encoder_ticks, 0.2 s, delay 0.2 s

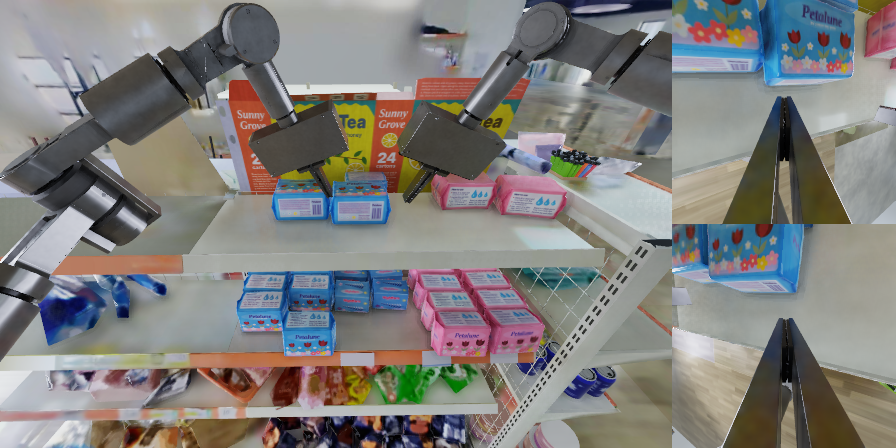R joints 26 73 -1 -62 115 82 44, 572 -156 466, 22 37 -90, 11 -93 -36, 0. L joints -21 98 -21 -51 -93 90 -61, 600 18 465, 23 -38 -90, -8 -93 37, 0. Torso joints 397. Base. Head 0 33. Camera 55 0 733, 84 0 -55, 0 -100 0
2341,2877,2037,1342,3351,2981,2550,0,1814,3159,1813,1472,986,3073,1357,0,397,0,0,2048,2048,2424

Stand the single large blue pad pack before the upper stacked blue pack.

2341,2877,2037,1342,3351,2981,2550,0,1814,3159,1813,1472,986,3073,1357,0,397,18,-10,2048,2048,2423
